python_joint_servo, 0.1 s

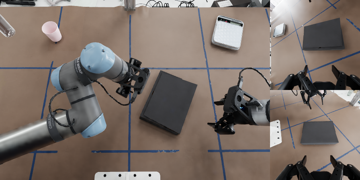R joints 31 -100 117 -40 107 12, 333 -326 132, 18 38 -91, 90 -43 0, 87. L joints -30 -137 -84 -115 -106 42, 473 -32 120, 16 -34 -92, -86 41 -30, 88. Camera 189 -20 792, 35 -1 -94, -1 -100 1
right.servo_j([0.533, -1.752, 2.045, -0.702, 1.863, 0.216])
right.gripper.move(0.087)
left.servo_j([-0.523, -2.388, -1.472, -2.007, -1.849, 0.724])
left.gripper.move(0.088)

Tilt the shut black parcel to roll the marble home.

left.servo_j([-0.521, -2.390, -1.467, -2.009, -1.846, 0.724])
left.gripper.move(0.087)
